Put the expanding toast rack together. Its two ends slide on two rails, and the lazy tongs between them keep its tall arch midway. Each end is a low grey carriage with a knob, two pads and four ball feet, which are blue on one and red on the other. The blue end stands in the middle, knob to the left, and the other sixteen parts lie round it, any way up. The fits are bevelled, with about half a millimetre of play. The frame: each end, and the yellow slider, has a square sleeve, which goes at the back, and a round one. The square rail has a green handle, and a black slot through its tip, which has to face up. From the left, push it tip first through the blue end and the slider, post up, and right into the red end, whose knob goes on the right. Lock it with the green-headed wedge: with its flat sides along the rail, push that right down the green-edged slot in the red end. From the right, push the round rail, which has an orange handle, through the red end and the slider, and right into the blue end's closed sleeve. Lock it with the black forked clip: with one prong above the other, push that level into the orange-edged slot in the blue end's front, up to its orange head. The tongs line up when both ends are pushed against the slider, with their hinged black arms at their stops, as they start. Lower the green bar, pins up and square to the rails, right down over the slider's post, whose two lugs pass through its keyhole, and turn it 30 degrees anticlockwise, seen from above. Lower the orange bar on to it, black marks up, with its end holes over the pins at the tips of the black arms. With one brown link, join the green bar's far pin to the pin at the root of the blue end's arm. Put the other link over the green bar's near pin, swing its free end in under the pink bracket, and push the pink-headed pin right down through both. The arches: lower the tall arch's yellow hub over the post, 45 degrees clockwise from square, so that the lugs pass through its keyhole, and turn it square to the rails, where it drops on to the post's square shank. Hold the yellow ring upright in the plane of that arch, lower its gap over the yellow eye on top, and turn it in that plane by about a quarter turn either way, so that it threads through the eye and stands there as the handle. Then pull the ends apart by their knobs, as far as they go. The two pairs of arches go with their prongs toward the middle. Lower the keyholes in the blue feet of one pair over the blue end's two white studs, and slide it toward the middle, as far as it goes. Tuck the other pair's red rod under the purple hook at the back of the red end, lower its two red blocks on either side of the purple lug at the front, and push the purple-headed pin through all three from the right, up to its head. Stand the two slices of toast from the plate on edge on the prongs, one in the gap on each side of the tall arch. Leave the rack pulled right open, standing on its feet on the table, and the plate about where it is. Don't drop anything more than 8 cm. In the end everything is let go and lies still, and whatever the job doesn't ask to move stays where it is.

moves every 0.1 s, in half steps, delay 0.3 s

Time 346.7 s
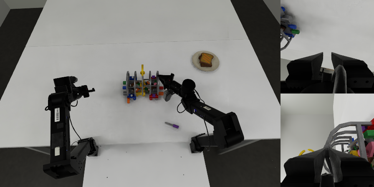C561 R523687383425500566500600500008 L423684359513575565402520495019

hold
R500504498
R500504498
hold
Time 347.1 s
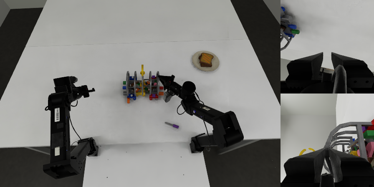C561 R523687383425498566498600501008 L423684359513575565402520495019

hold
R502504500
R502504500
R500504500
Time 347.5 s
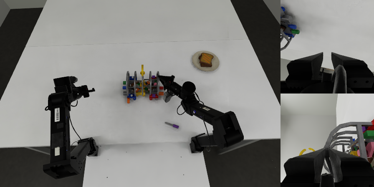C561 R523687383425497567499600502008 L423684359513575565402520495019

R498504500
R498504500
hold
hold
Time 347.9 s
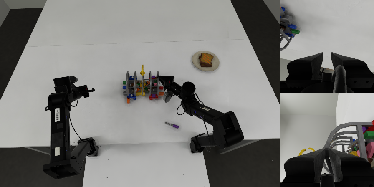C561 R523687382425497567499600503008 L423684359513575565402520495019

R500502500500500500517
R500500500500500500517
R506496490498498504512
R513488485
R515486481500498506500
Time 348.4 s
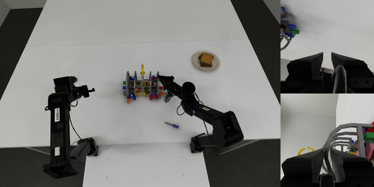C561 R523689382426499567503600504023 L423684359513575565402520495019

R507486488500496506500
R504486490500496506500
R507488488500498506500
R509486486500498506500
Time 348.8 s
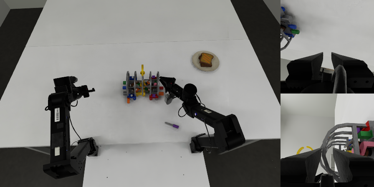C561 R526689380427499568503600504024 L423684359513575565402520495019

R509484486500496506500
R509486486500496506500
R504486490500496506500
R498486496500498506500
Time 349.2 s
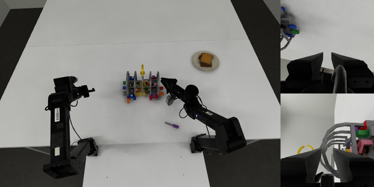C561 R528689379427499568503600504024 L423684359513575565402520495019

R496484498502498506500
R498484496502496506500
R498484496502496506500
R496484496502496506500
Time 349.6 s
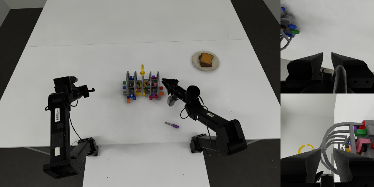C561 R529690378426500568503600504024 L423684359513575565402520495019

R498486498
R498490500
R500494500
hold
hold
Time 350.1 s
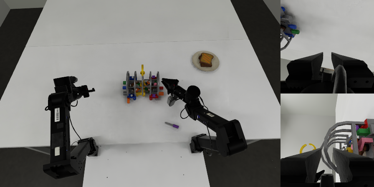C561 R528688377426498567500600504024 L423684359513575565402520495019

hold
R502512502488502501500
R504524502474502501500
R506540500462502500500
R508548500458504500500
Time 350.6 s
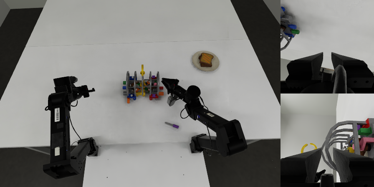C561 R528688377425498566500600502024 L423684359513575565402520495019

R508550494456504500500
R510548492456506500500
R513548489454508500500
R513548485454508500500
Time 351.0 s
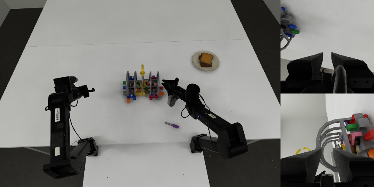C561 R529695377426514566499598479024 L423684359513575565402520495019

R515546479456508500500
R515546477456508500500
R515544473456508500500
R516542469456508500500
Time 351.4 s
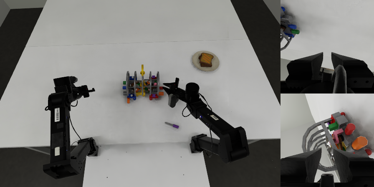C561 R532703374430534563497587450024 L423684359513575565402520495019

R518538465456510500500
R518536461456510500500
R518534457456510498500
R518534453458510498500
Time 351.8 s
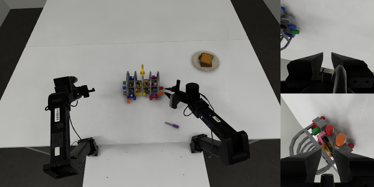C561 R535709369433548556494572431024 L423684359513575565402520495019

R518530451458512498500
R518528449458512498500
R521524445458512498500
R521522441456512496500
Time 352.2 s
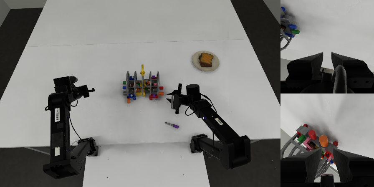C561 R538715360437564545488549414024 L423684359513575565402520495019

R521518437456512496500
R521516435458512496500
R521514431458512496500
R519510431458512496500
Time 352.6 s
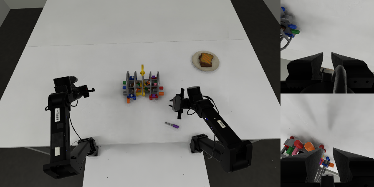C561 R542718351441574533482528406024 L423684359513575565402520495019

R519506429458514494500
R522504427460514494500
R514502451474508495500
R512500457476506497500
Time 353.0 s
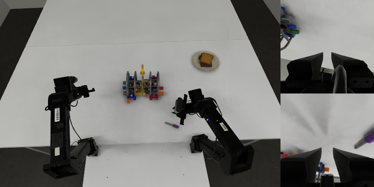C561 R545719339446582518474504404024 L423684359513575565402520495019

R510498456476506497500
R510498454476506497500
R508496464482504497500
R507496470486504497500
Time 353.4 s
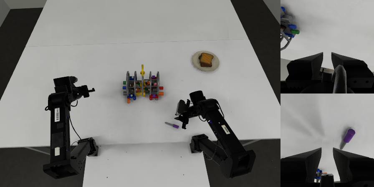C561 R548719330449586507467488406024 L423684359513575565402520495019

R507496474488502497500
R505498476490502498500
R505498478490502498500
R505498478490502498500
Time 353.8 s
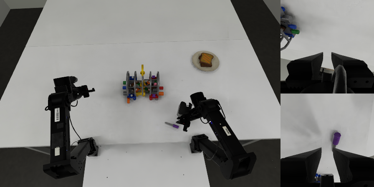C561 R550718325451587501464481409024 L423684359513575565402520495019

R505498478490502500500
R505496480492500500500
R501498484494500500500
R498498490
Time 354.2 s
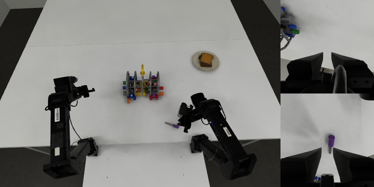C561 R550718323452587498462477411024 L423684359513575565402520495019

R500498494
R500500494
R500500494
R500500494
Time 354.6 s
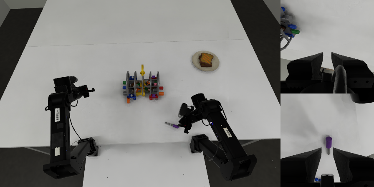C561 R551717322452588497460475412024 L423684359513575565402520495019

R498500496
hold
hold
R492510498
R484522497
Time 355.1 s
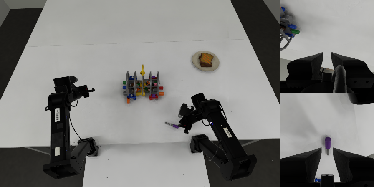C561 R551718321452588496461474412024 L423684359513575565402520495019

R482526501
R484522505
R488518505
R490516504
R494510504
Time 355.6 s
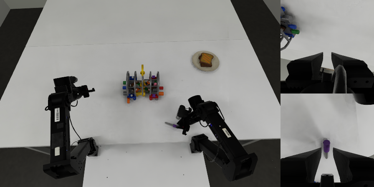C561 R548722320452587495462474411024 L423684359513575565402520495019

R498504504
R502502504502500500476
R502502504502500498476
R500502502500500498486
